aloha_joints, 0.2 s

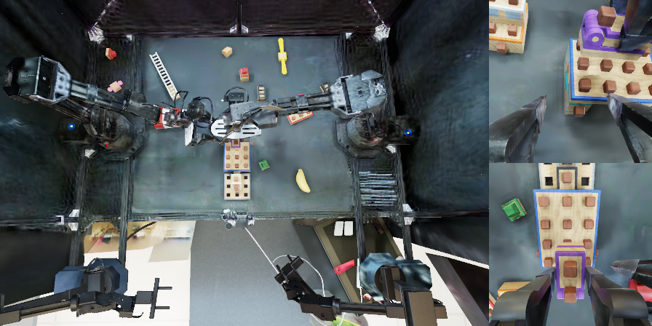R joints 6 25 -20 0 82 97, -59 16 141, -1 3 -100, 1 100 3, 31. L joints 1 -8 59 20 -21 -30, -22 84 103, -12 -85 -51, -97 0 23, 55. Camera -310 -5 1035, 19 -1 -98, -1 -100 1
[0.019, -0.147, 1.036, 0.350, -0.369, -0.525, 0.84, 0.108, 0.431, -0.341, 0.004, 1.431, 1.695, 0.48]

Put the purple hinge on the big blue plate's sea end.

[0.017, -0.131, 1.036, 0.354, -0.366, -0.527, 0.83, 0.102, 0.467, -0.315, -0.001, 1.410, 1.699, 0.30]
